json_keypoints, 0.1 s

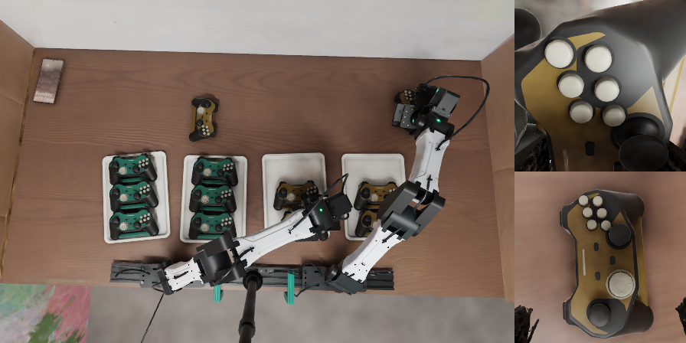R 526 -500 97, 48 -16 -86, -15 -98 10, 91. L 166 -143 102, -8 -2 -100, -99 -6 8, 63. Camera 142 8 1147, 17 -1 -99, 2 -100 1
{"right": {"points": [468.2, -480.5, 199.8, 534.8, -445.1, 91.3, 517.8, -554.0, 101.8]}, "left": {"points": [175.6, -140.9, 221.6, 124.7, -146.0, 105.4, 207.2, -140.8, 98.6]}}

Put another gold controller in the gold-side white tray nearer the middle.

{"right": {"points": [468.1, -480.6, 199.8, 534.8, -444.9, 91.2, 517.7, -554.4, 101.9]}, "left": {"points": [180.0, -140.7, 197.6, 148.8, -142.1, 79.9, 190.0, -139.3, 76.3]}}
